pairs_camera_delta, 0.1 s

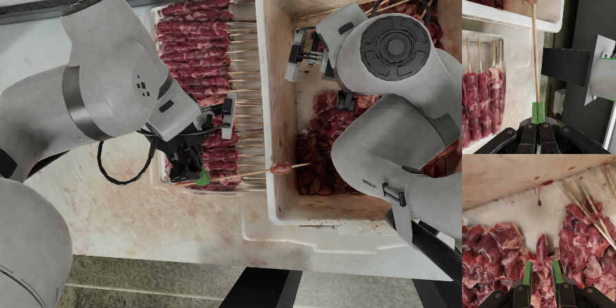R 219 -148 744, 14 -11 98, 19 -97 -14, 28. L -52 42 695, 34 64 69, -6 74 -66, 3. Camera 859, -28 8 -96

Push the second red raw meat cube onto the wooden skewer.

R: position x=+1 y=-1 z=+2 rotation rx=-0.3 ry=+0.3 rz=+0.1 grip=+1 | L: position x=+0 y=+0 z=+0 grip=-2
